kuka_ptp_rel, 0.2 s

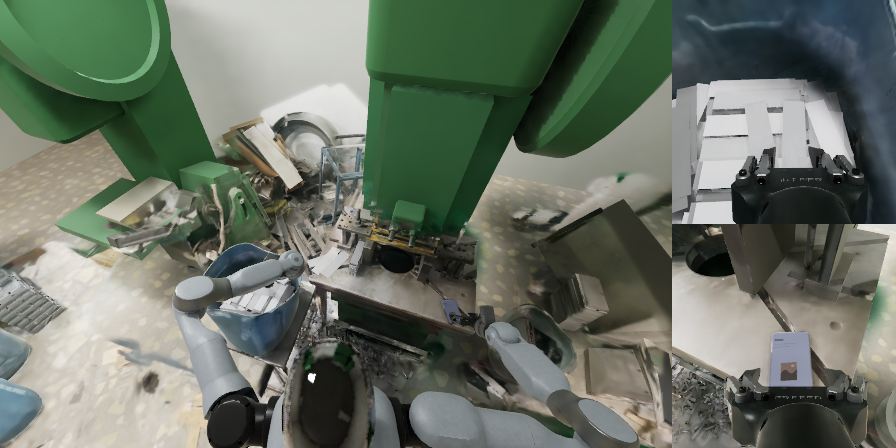R joints 4 -4 -75 95 83 -18 -5, 443 -544 66, 61 6 -79, 9 -100 0, 84. L joints 152 51 -93 -87 -158 -33 -84, 567 338 131, 21 54 -82, 93 -37 0, 45. Camera -69 -19 1238, 67 2 -74, 1 -100 -2

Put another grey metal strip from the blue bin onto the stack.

R: GRIP(85.2)
L: PTP_REL {A1 -0.03, A2 0.18, A3 -0.22, A4 0.04, A5 -0.23, A6 0.54, A7 0.02}
L: GRIP(44.4)
